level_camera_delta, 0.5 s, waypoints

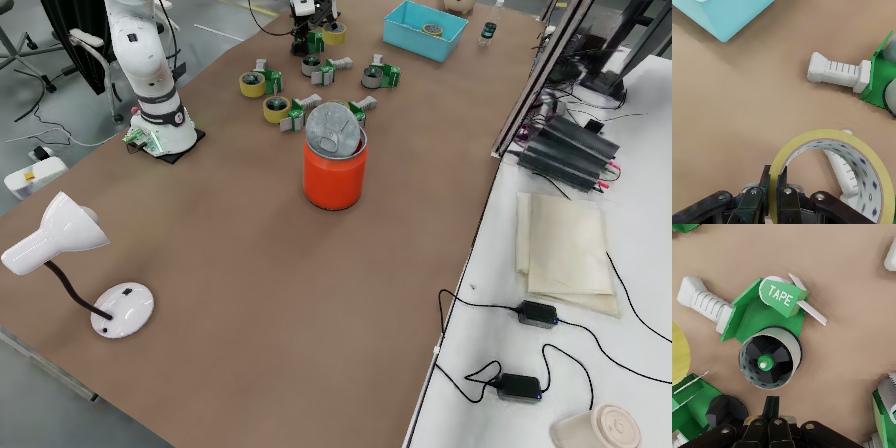R -74 715 1360, 6 96 26, -51 26 -82, 0. L 38 728 1525, 48 87 8, 16 0 -99, 9. Camera 863, 5 81 58, 100 -6 0

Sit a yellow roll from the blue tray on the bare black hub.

R478522596511473485501 L378514552500510499491
